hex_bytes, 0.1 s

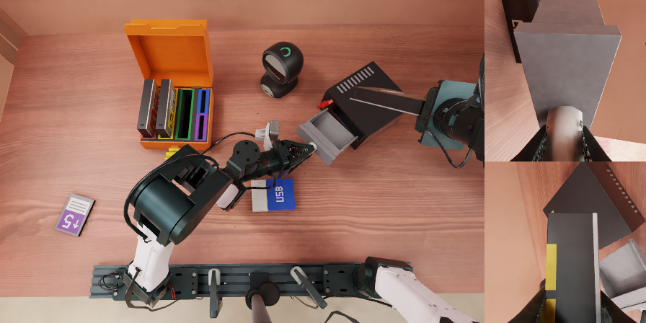R 326 478 259, 10 78 62, -12 63 -77, 26. L 150 685 250, 94 10 31, 8 -99 7, 22. Camera 787, -2 95 31, 100 2 0

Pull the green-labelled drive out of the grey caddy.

7FF7FC7FC80680B7F4FFF80E7FD81F7E7802814FFF
